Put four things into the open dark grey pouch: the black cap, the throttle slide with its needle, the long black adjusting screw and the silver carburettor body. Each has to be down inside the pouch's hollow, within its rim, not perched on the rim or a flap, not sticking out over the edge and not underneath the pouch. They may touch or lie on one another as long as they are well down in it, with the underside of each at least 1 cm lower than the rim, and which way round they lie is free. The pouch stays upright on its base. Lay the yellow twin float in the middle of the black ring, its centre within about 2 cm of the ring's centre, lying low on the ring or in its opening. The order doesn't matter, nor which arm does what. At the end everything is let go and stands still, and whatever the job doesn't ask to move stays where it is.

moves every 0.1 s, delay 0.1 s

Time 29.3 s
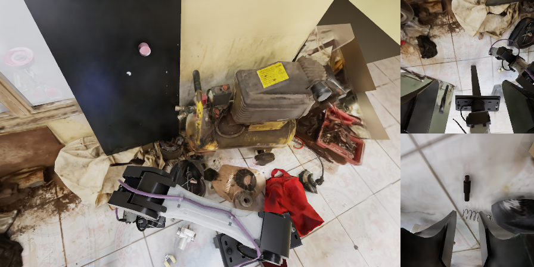C560 R494736276484599501498498600030 L421561288486588546596500529087

hold
R501508498
R502516498500500499500
R498523498
R494526499500500501500
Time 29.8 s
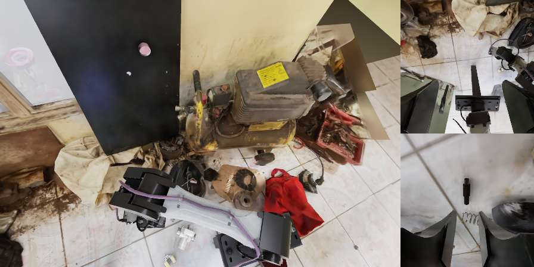C560 R494739276484599501498498600030 L421561288486588546596500529087

R494523500
R496521500
R500516498
R502513498
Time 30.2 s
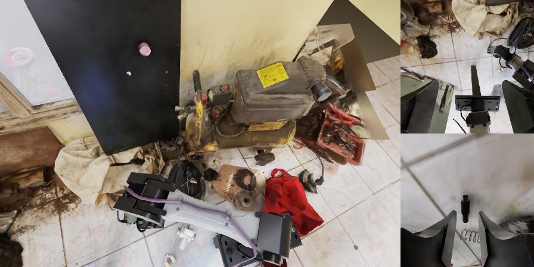C560 R493747276483599502498498600030 L421561288486588546596500529087

R502507498
R500503499
hold
hold
